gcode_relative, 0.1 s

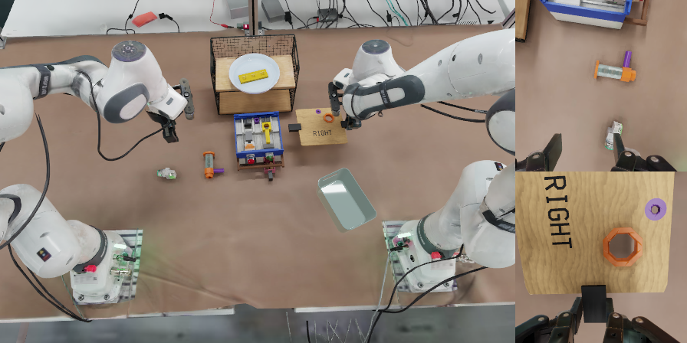R 412 -332 104, -1 -6 -100, 100 1 -1, 27. L 332 270 219, 4 -2 -100, -98 -21 -3, 54. Camera -185 17 1055, 40 -1 -91, -4 -100 -1

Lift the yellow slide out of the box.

T1 G91 G1 X1.3 Y-1.4 Z8.9 A4.1 B0.2 C0.0 S0.0
T2 G91 G1 X0.0 Y0.0 Z0.0 A0.3 B0.1 C-9.4 S53.5
